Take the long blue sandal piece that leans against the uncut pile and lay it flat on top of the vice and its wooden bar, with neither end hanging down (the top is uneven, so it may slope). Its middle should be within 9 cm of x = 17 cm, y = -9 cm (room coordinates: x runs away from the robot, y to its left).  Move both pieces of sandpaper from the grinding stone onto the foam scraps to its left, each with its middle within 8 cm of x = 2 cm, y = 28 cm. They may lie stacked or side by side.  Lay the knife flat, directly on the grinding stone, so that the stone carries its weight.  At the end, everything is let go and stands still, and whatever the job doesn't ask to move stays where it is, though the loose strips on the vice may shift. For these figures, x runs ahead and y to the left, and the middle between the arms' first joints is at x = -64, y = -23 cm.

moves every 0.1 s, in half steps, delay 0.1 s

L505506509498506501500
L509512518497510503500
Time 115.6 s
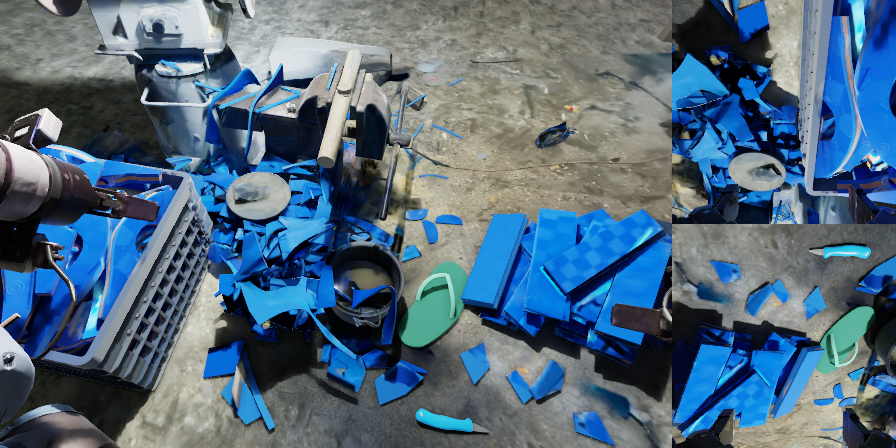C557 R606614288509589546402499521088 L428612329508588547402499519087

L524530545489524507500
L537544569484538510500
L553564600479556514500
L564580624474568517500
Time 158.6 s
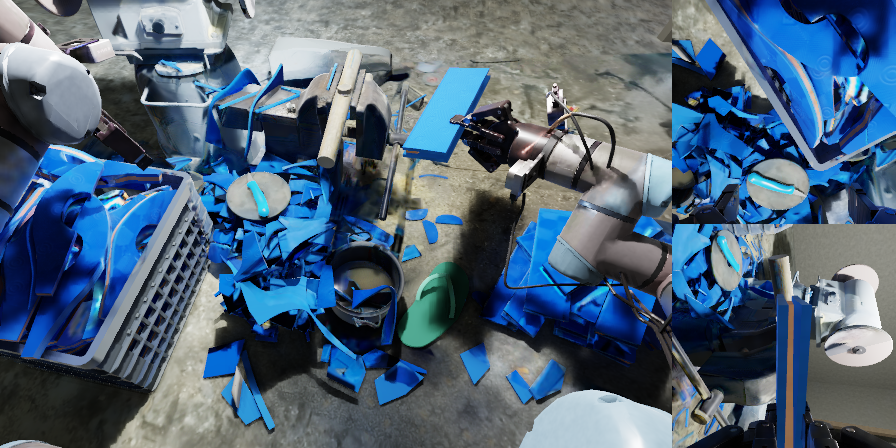C557 R557611381432523569482403515021 L422610356518597519427500568087

R364454563513480526490
R359476562509478518490
R358490565507476513490
R357502563505474509490
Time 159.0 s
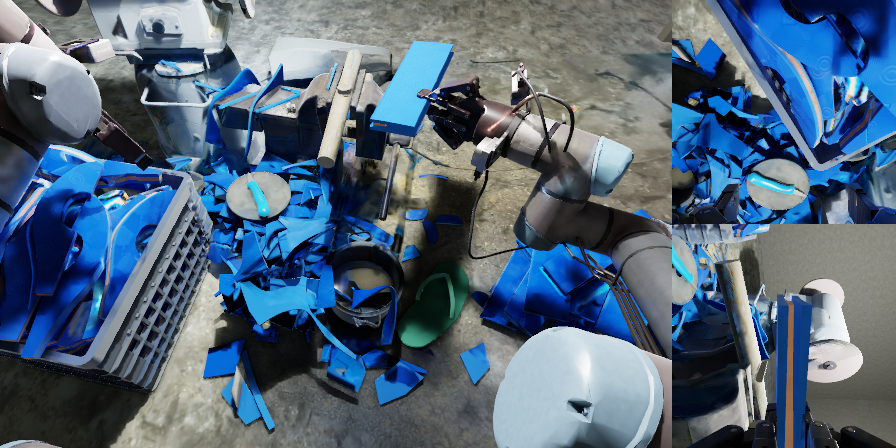C557 R541605389424511565493401509021 L422610356518597519427500568087

R359508562503474505490
R370516555503478503490
R382522548502480501490
R402528536502486501490
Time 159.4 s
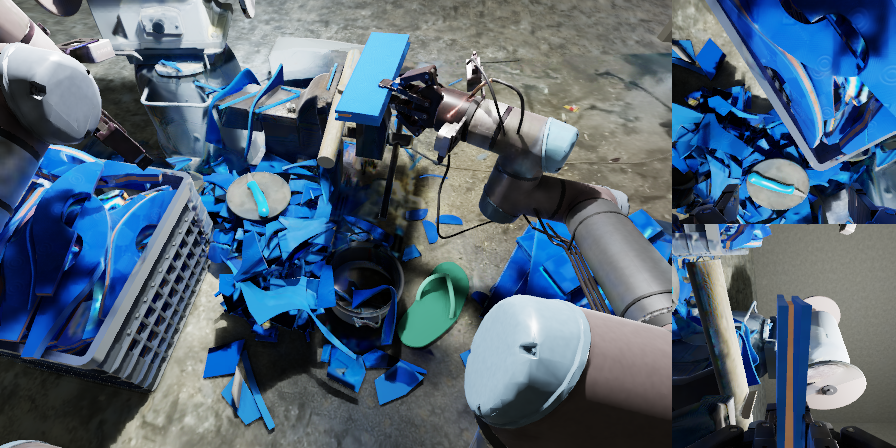C557 R524606396418508557496400507021 L422610356518597519427500568087

R420534527502492501490
R443530517
R459526511
R475516507
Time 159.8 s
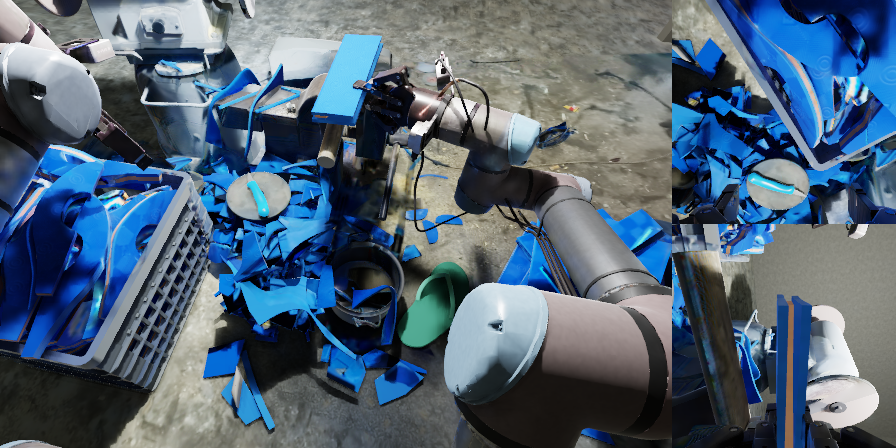C557 R514610400415507553496400507021 L422610356518597519427500568087

R486510504
R494504502
hold
hold
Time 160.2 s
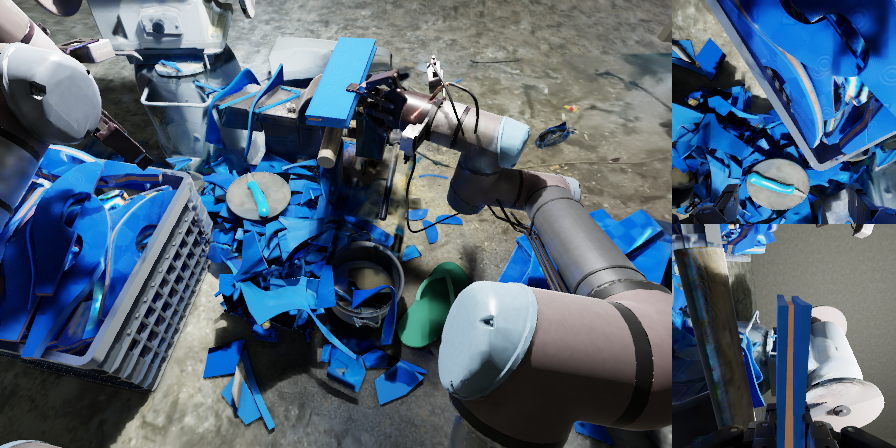C557 R512612401415507553496400507021 L422610356518597519427500568087

hold
hold
R498498501
R498500499
R496502499500498500490
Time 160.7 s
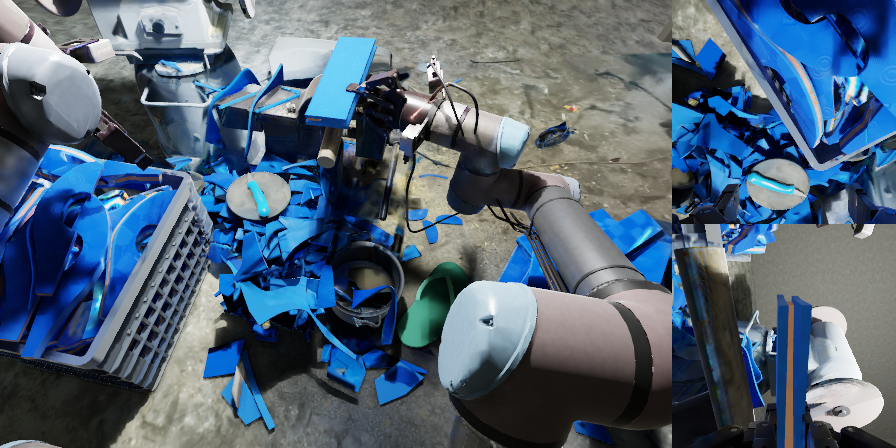C557 R511611401415506553496400506021 L422610356518597519427500568087

R494504500
R492504500500496500490
R492504500
R494502500
R496504499
R498506499
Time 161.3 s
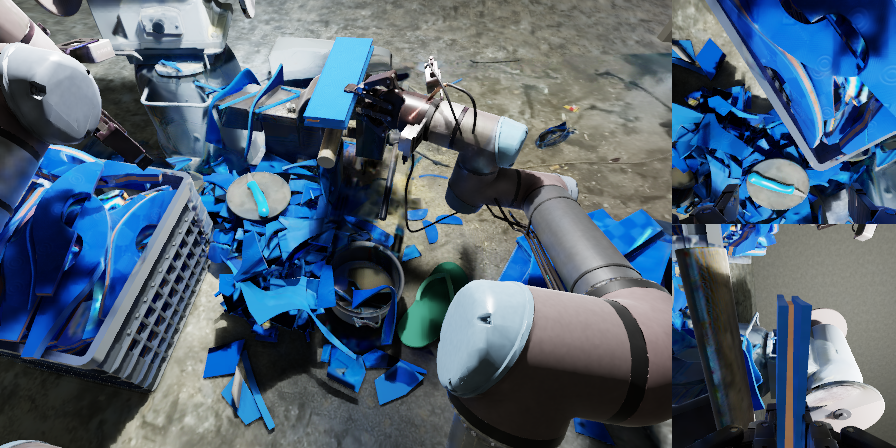C557 R511612401415506552496400506021 L422610356518597519427500568087

R498508499
R498508499
R500508500
R500510500
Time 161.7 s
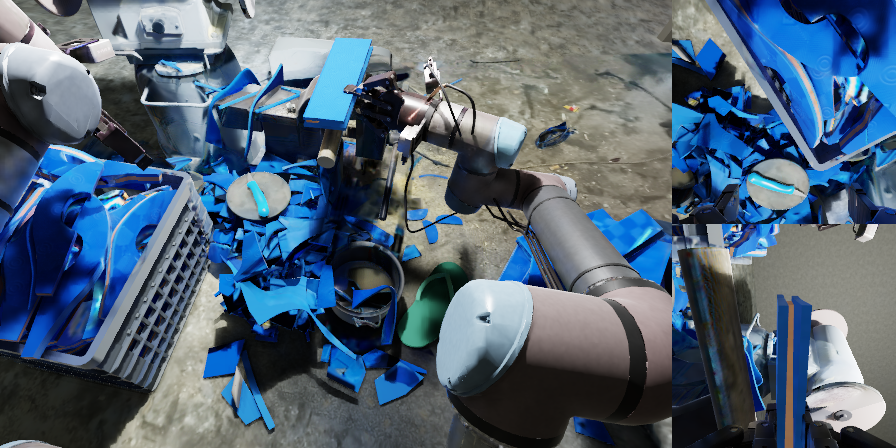C557 R510612401414506551496400505021 L422610356518597519427500568087

R500510500
R500510500
R499510498
R499510498
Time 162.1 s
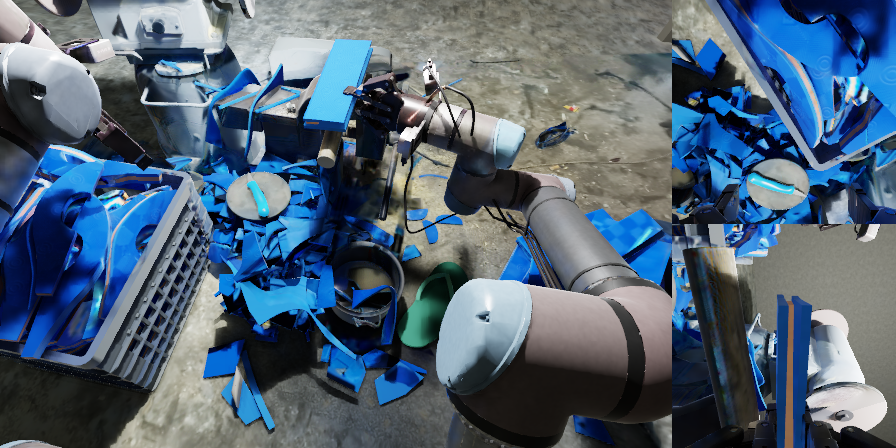C557 R510613401414506551496400505021 L422610356518597519427500568087

R499510498
R500510500
R500500500
hold
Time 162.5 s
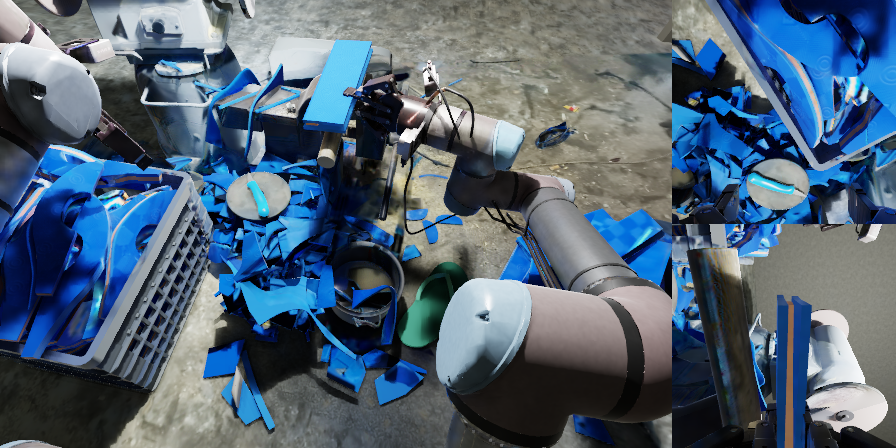C557 R510614401414506551496400505021 L422610356518597519427500568087

hold
R502496499
R502494499
R503492497
R503492497
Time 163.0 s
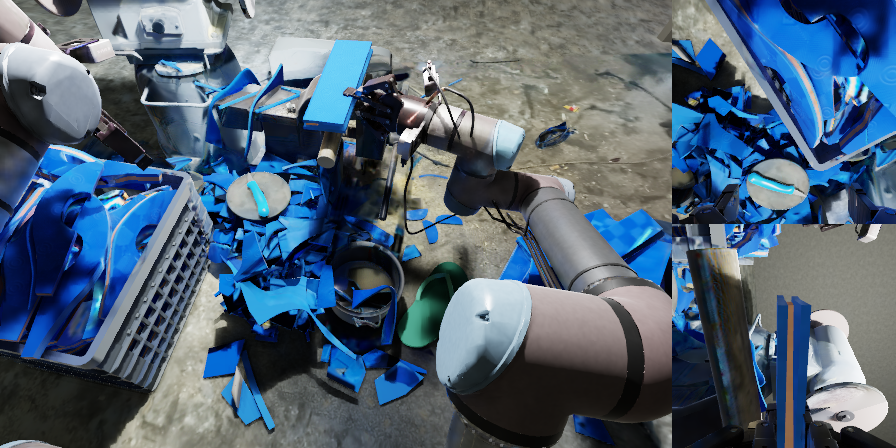C557 R510614401414506551496400506021 L422610356518597519427500568087

R503492495
R503494497
R501496498
R501496498
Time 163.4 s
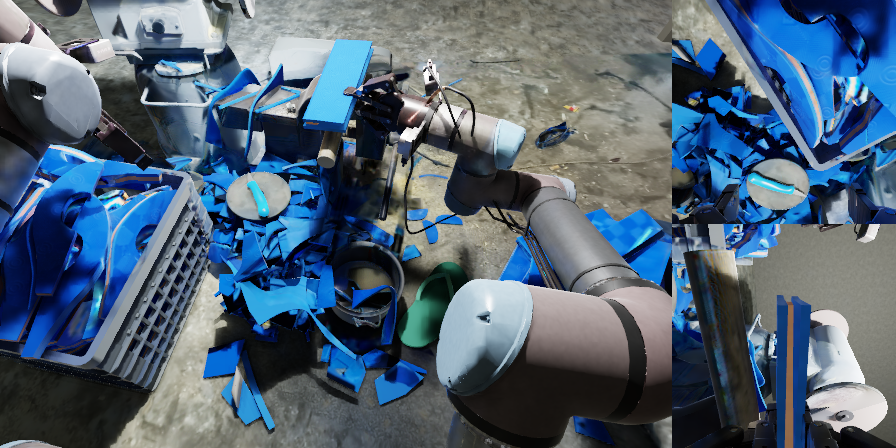C557 R510613400414506551496400506021 L422610356518597519427500568087

R501496498
R501496498502500499514
hold
R502498499502500499508
R500498500500500500508
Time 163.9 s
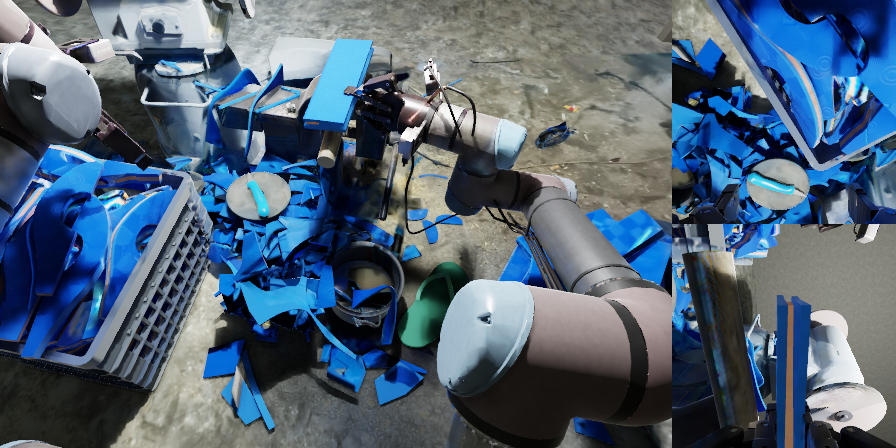C557 R510613400414506551496400505021 L422610356518597519427500568087

R500500500500500500514
R502500499
R518500489500500500509
R536500480500500500511
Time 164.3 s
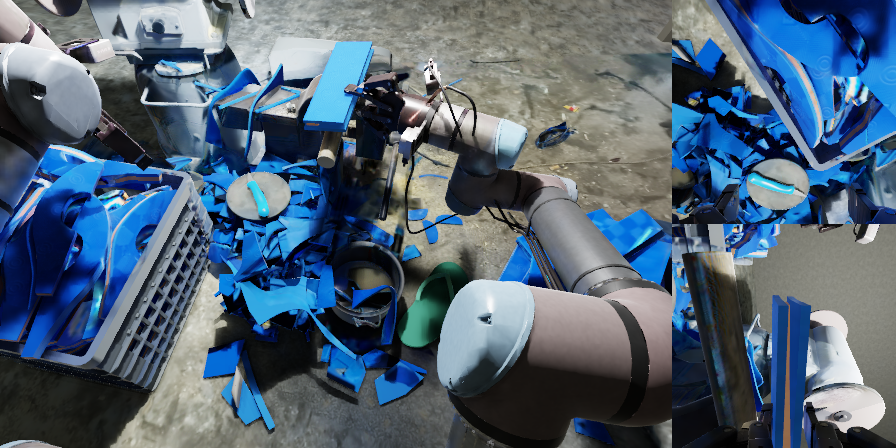C557 R511613400414506551496400505031 L422610356518597519427500568087

R553498465500500500513
R566494453500500500511
R581486433500500500521
R591478416500500500519
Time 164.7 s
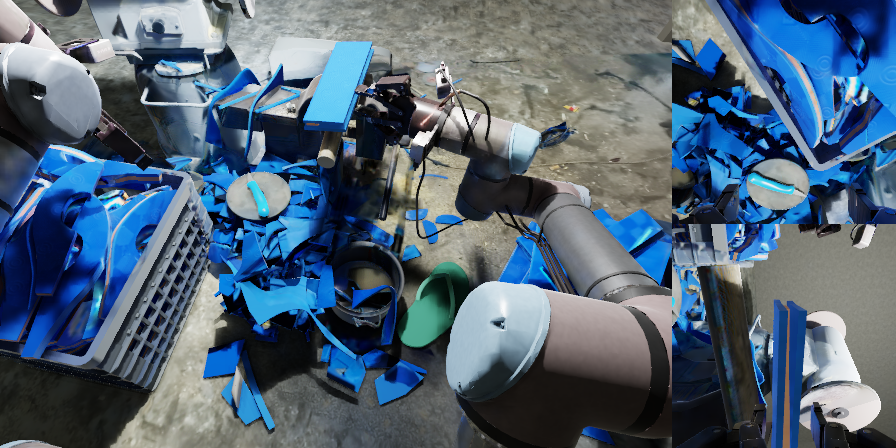C557 R516612396414506551496400505042 L422610356518597519427500568087

R601470399500500500530
R606464385500500500527
R602462386500500500530
R597462389500500500525
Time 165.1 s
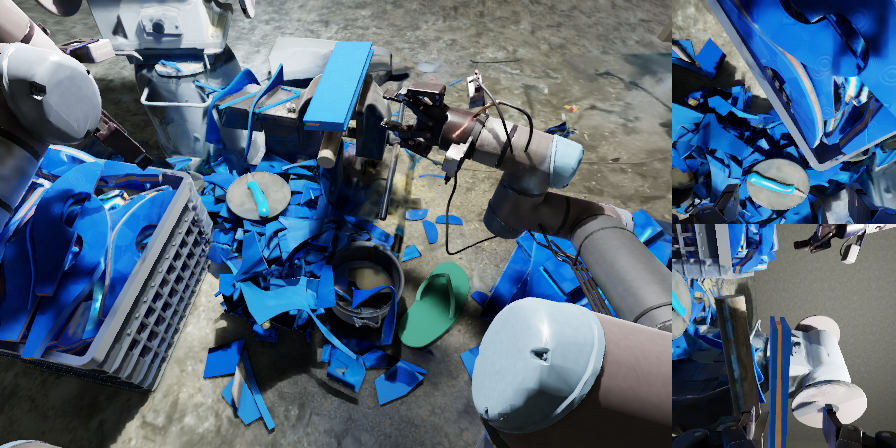C557 R527609387414506551496400505059 L422610356518597519427500568087

R577470409500500500520
R560476430500500500515
R538486455501500502508
R522492473
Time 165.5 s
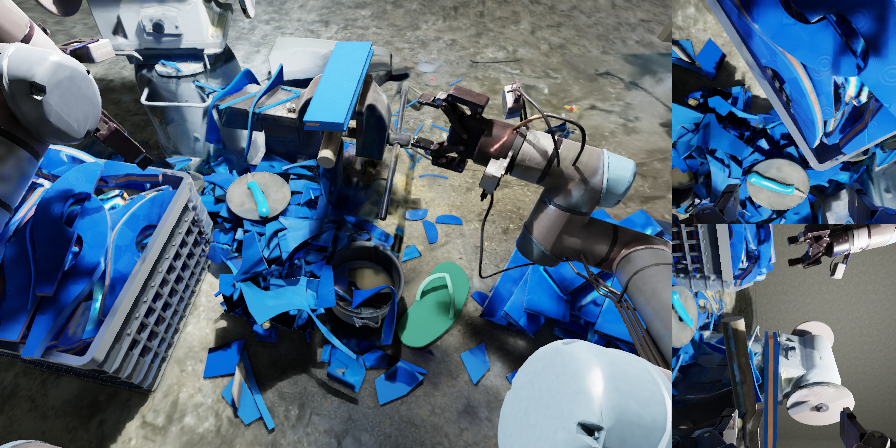C557 R538605374414506551495400505084 L422610356518597519427500568087

R510496485
R506498492
R503500497
hold
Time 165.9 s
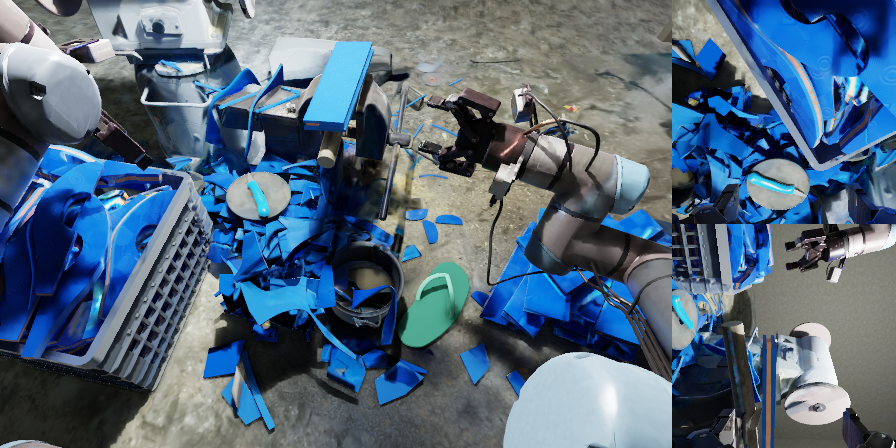C557 R540604371414506551496400504088 L422610356518597519427500568087

hold
hold
hold
hold
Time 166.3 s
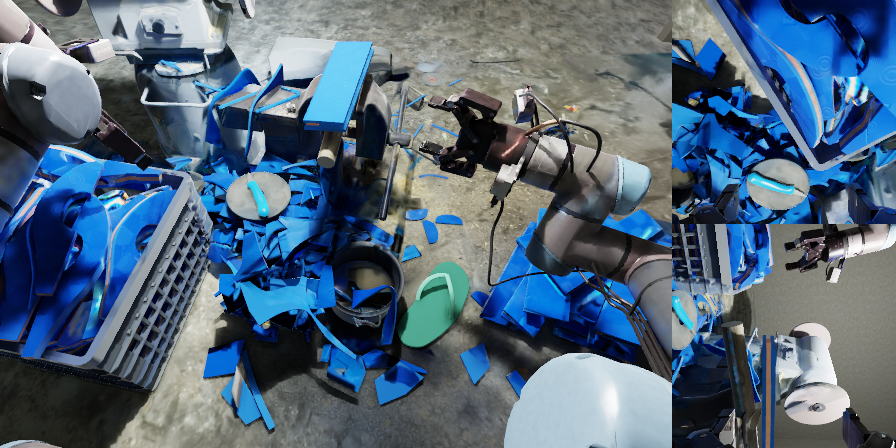C557 R541604371414506551496400505088 L422610356518597519427500568087

hold
hold
hold
hold
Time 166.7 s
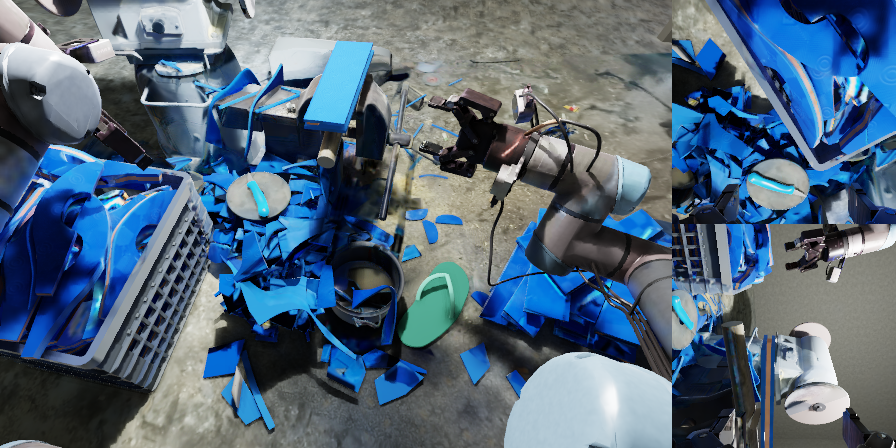C557 R541604371414506551496400505088 L422610356518597519427500568087

hold
hold
hold
hold
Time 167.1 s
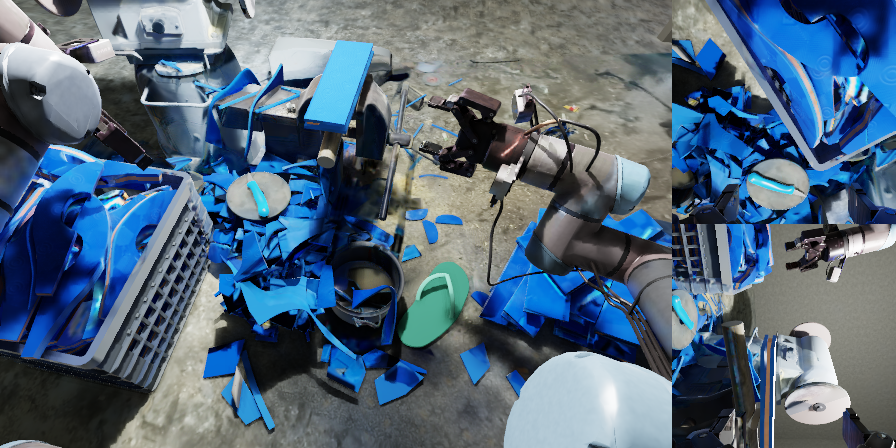C557 R540604371414506551496400505088 L422610356518597519427500568087

done
